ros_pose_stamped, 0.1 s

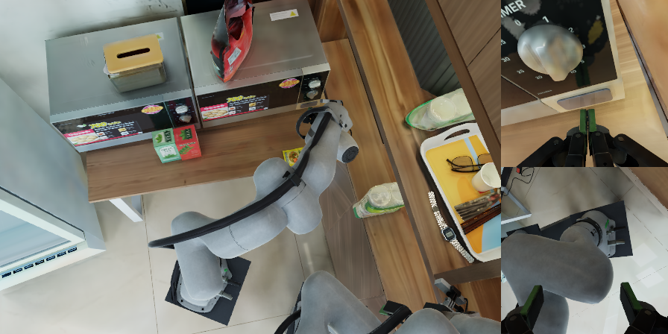R 17 -332 447, 3 35 -94, -23 -91 -34, 86. L 711 62 59, 63 54 -57, 46 -84 -28, 0. Camera -111 11 1589, 32 12 -94, 35 -94 0
right_pose: {position: {x: 0.0175, y: -0.3319, z: 0.4468}, orientation: {x: -0.977, y: 0.119, z: 0.007, w: 0.176}}
right_gripper: {position: 0.0855}
left_pose: {position: {x: 0.7115, y: 0.0623, z: 0.0585}, orientation: {x: -0.871, y: -0.158, z: -0.402, w: 0.235}}
left_gripper: {position: 0.0000}

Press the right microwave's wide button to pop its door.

right_pose: {position: {x: 0.0175, y: -0.3319, z: 0.4468}, orientation: {x: -0.977, y: 0.118, z: 0.007, w: 0.177}}
right_gripper: {position: 0.0854}
left_pose: {position: {x: 0.7318, y: 0.0656, z: 0.0505}, orientation: {x: -0.875, y: -0.147, z: -0.401, w: 0.228}}
left_gripper: {position: 0.0001}
